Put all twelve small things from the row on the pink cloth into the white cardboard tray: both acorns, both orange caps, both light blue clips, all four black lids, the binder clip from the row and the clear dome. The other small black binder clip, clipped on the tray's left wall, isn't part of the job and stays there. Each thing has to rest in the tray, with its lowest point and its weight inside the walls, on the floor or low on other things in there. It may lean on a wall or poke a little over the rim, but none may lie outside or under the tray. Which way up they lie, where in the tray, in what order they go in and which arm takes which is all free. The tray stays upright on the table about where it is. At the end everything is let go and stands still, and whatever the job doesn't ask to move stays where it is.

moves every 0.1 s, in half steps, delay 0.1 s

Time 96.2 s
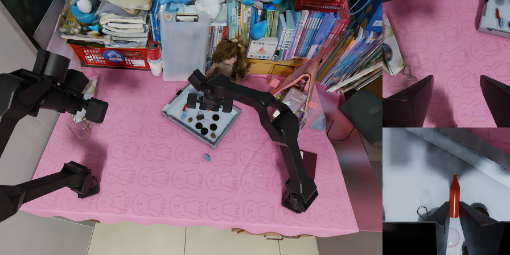C560 R525698388506594534599499485008 L427639347518586548593501463051

hold
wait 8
R501512502
R500522500
R500528500
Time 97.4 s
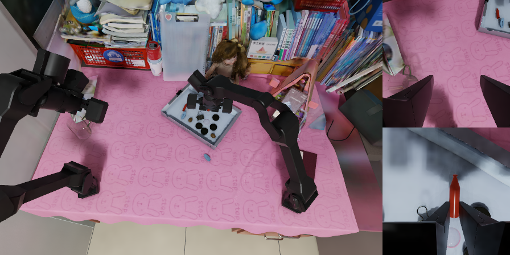C560 R525699388506594534599499485008 L427639347518586548593501463051

R500526500
R500518500
R500512500500500500513
R500508500499500498513
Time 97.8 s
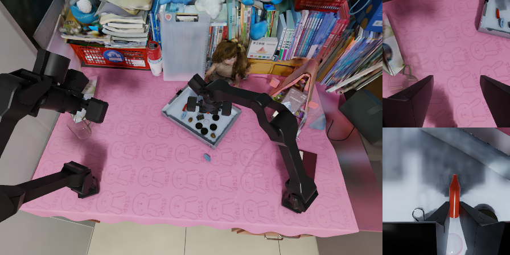C560 R525704388506594534599499485010 L427639347518586548593501463051

R500492500500500500509
R500478500
R500470500500500500510
R500468500500500500510
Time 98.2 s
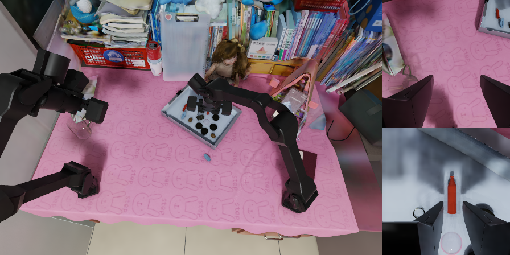C560 R525702388506594534599499485024 L427639347518586548593501463051

R500468500500500500505
R500468500
R498478501
R500492500
